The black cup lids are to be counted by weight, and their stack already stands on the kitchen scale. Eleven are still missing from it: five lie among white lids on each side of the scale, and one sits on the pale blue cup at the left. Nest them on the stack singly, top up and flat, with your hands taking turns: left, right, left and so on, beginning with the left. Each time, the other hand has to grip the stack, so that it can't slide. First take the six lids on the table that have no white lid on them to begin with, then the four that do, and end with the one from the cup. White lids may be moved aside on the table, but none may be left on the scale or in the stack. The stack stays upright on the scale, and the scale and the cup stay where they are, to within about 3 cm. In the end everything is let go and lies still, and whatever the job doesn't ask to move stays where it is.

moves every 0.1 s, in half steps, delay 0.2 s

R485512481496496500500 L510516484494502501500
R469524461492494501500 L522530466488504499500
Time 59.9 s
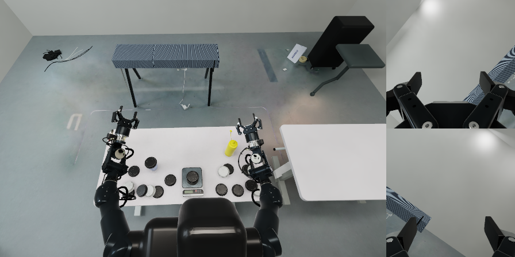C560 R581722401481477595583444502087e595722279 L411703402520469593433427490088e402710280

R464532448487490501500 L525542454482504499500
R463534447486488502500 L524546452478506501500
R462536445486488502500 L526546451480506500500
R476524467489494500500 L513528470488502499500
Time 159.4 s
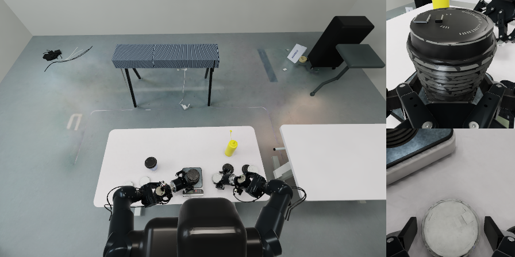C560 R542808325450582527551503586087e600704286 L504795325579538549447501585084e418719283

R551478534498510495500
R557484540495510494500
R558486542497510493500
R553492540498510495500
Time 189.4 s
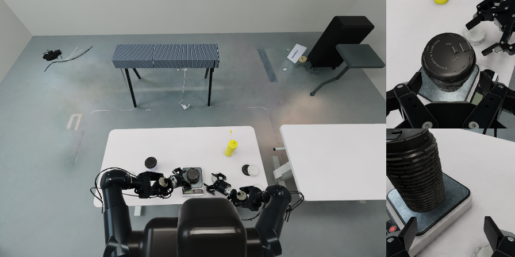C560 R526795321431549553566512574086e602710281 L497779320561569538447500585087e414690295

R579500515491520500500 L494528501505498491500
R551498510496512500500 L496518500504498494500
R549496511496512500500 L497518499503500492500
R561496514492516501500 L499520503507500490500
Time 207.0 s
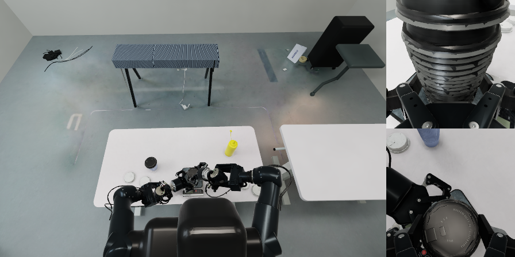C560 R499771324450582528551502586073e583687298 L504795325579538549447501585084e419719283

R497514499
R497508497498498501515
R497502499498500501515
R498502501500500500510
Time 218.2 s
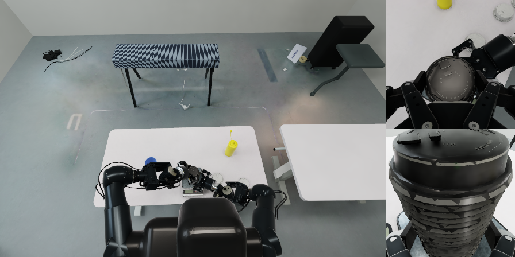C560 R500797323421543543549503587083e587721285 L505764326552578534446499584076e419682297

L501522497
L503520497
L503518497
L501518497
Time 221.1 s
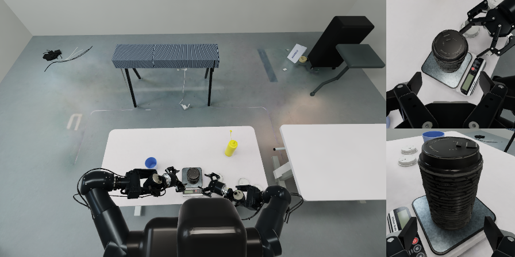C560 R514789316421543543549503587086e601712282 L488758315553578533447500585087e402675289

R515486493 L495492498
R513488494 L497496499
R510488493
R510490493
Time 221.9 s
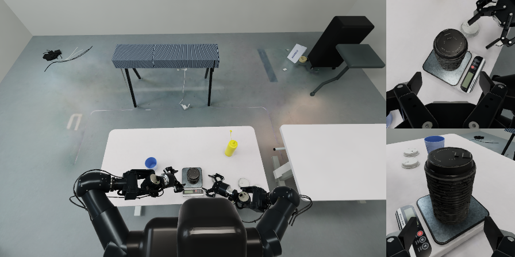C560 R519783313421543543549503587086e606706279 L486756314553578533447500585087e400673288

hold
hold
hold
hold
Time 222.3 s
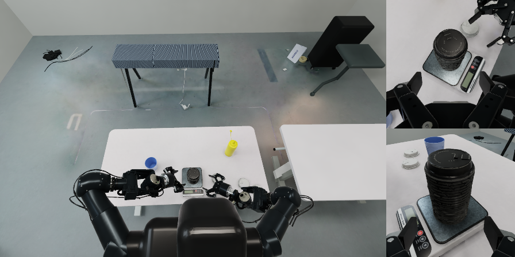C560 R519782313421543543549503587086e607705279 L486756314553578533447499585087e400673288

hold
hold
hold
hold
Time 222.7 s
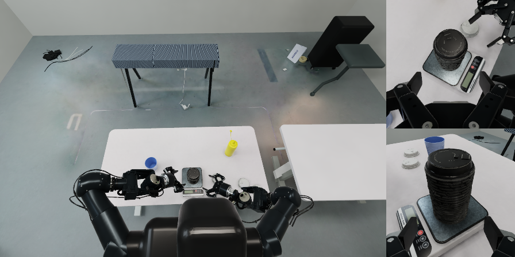C560 R519782313421543543549503587086e607705279 L486756314553578533447499585087e400673288

hold
hold
hold
hold
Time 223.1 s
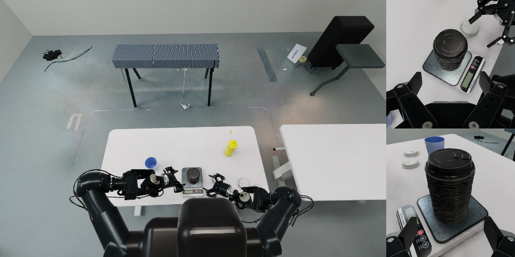C560 R519782313421543543549503587086e607705279 L486756314553578533447499585087e400673288

hold
hold
hold
hold
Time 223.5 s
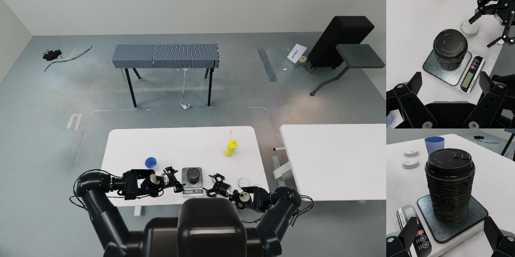C560 R519782313421543543549503587086e607705279 L486756314553578533447499585087e400673288

done
